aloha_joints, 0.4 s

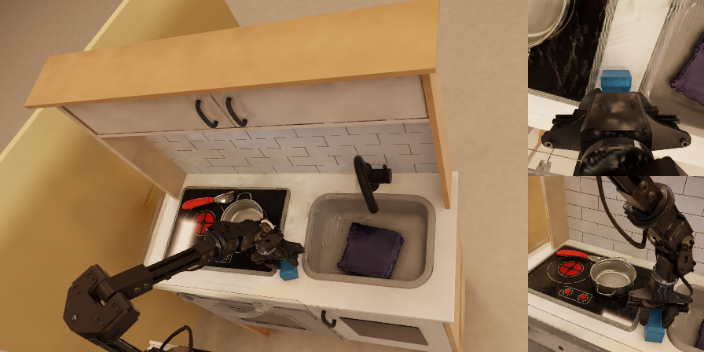R joints -30 9 31 0 45 -49, 243 -142 90, 2 0 -100, 31 -95 1, 29. Camera 6 -499 914, 41 43 -80, 21 -90 -38
[-0.530, 0.162, 0.550, 0.008, 0.785, -0.853, 0.51]

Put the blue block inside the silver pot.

[-0.500, 0.090, 0.513, 0.004, 0.907, -0.822, 0.00]
